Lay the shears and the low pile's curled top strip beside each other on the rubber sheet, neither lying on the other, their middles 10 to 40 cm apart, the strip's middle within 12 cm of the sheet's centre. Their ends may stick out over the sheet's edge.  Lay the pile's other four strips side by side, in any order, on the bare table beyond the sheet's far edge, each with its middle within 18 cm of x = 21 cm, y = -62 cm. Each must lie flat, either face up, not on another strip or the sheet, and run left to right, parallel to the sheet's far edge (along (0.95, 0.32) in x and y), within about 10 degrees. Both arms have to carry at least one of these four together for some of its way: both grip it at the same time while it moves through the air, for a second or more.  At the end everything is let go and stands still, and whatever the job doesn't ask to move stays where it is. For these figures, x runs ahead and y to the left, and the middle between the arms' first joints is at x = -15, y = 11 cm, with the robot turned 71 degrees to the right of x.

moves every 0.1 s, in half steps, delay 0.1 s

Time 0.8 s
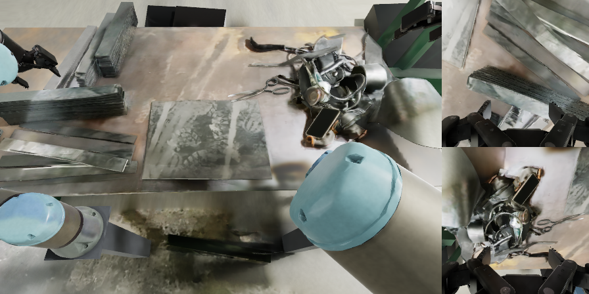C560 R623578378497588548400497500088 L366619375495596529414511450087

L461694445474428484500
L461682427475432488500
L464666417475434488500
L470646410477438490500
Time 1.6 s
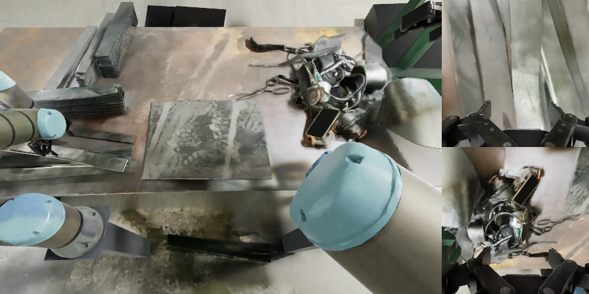C560 R623578378497588548400497500088 L355675350498600498475498403087

L499518484498490500500
L500504496
hold
hold
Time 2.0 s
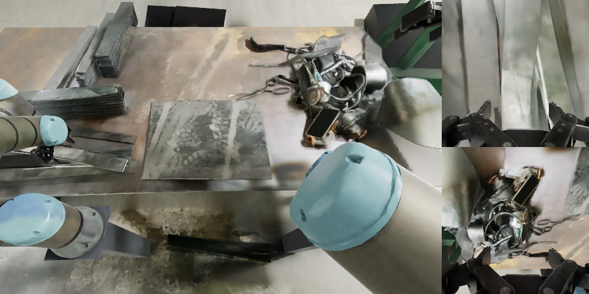C560 R623578378497588548400497500088 L355678346499600496481495402087

hold
hold
L500502500500500500480
L500504502500500500480
L500506502500500500482
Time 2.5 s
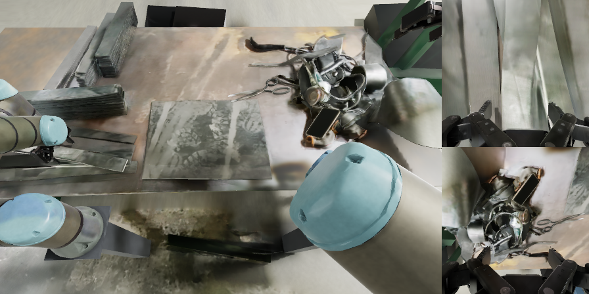C560 R623578378497588548400497500088 L355678346499600496481496402078

L500506502
L500506502
L500506502
L502506502
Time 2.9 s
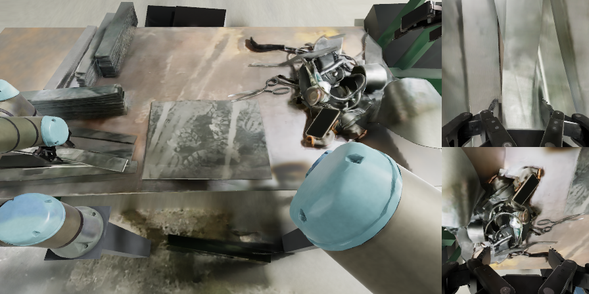C560 R623578378497588548400497500088 L355679347499600496481496402067

L502506502
L500506502
L500506502
L500506500
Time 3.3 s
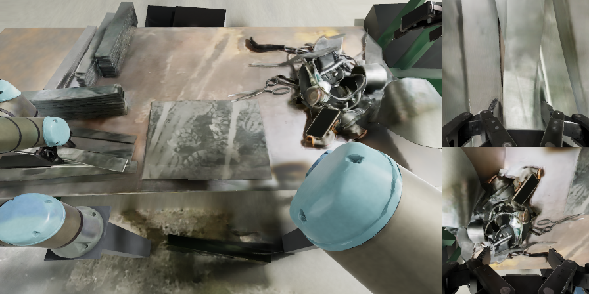C560 R623578378497588548400497500088 L355680347499600496481496402067

L500506500
L500506502
L500504502
hold
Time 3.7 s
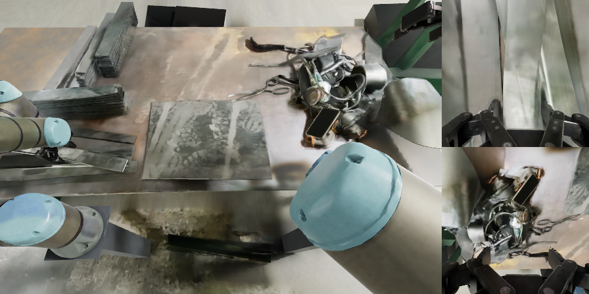C560 R623578378497588548400497500088 L355681347499600496481496402067

hold
hold
L500502500
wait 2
L500502500
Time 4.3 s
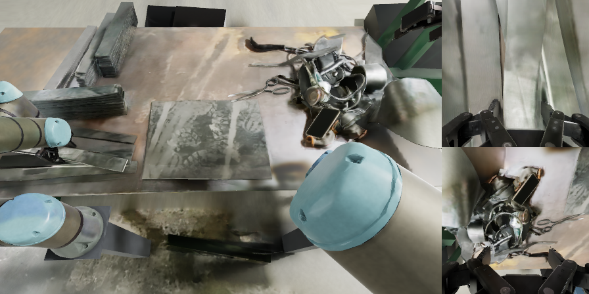C560 R623578378497588548400497500088 L355682347499600496481496402067

hold
hold
L500502500
hold
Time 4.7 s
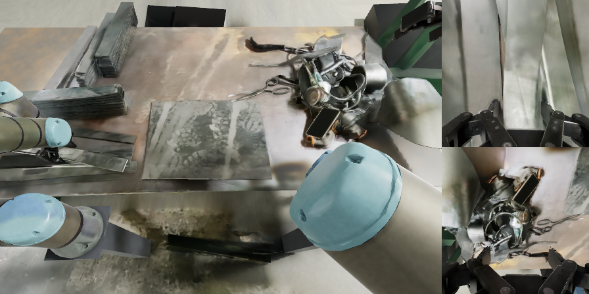C560 R623578378497588548400497500088 L355682347499600496481496402067

hold
L500502500
hold
hold
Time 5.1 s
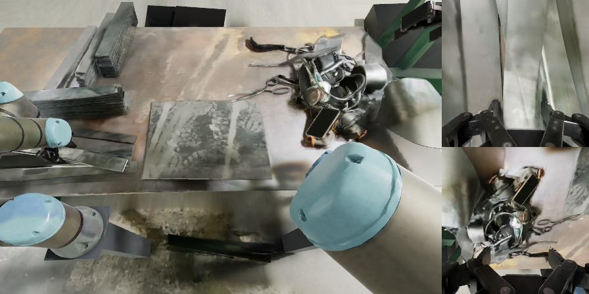C560 R623578378497588548400497500088 L355682347499600496481496402067

hold
L500502500
hold
hold
L500502500
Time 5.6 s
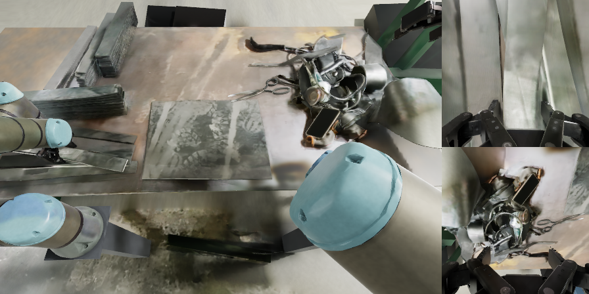C560 R623578378497588548400497500088 L355682347499600496481496402068

hold
L500500500
hold
hold
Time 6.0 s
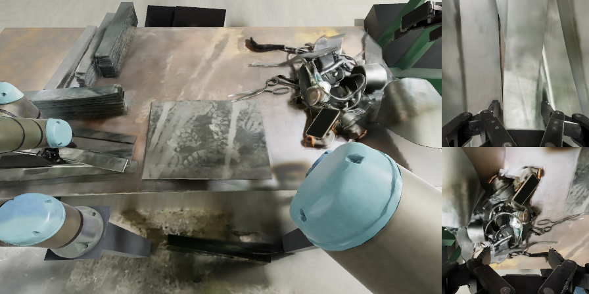C560 R623578378497588548400497500088 L355682347499600496481496402068

hold
L500494500
L500492500
L500492500
L500496502
hold
